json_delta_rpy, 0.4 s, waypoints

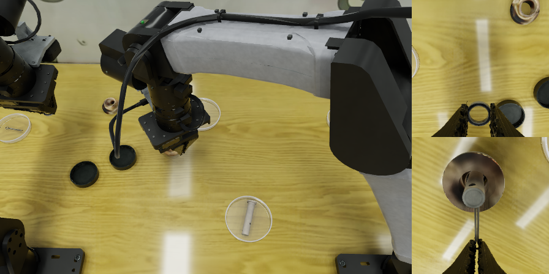R 206 58 67, -3 -2 -100, 53 -85 0, 5. L 254 296 122, 20 -1 -98, -6 -100 0, 20. Camera -86 1 564, 54 2 -84, 2 -100 0

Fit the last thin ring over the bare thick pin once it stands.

{"right": {"position": {"x": -2.0, "y": -2.0, "z": -0.5}, "rotation": {"roll": 0.2, "pitch": -0.8, "yaw": 0.1}, "grip": 0.00}, "left": {"position": {"x": 0.1, "y": 0.0, "z": 0.1}, "grip": 0.00}}
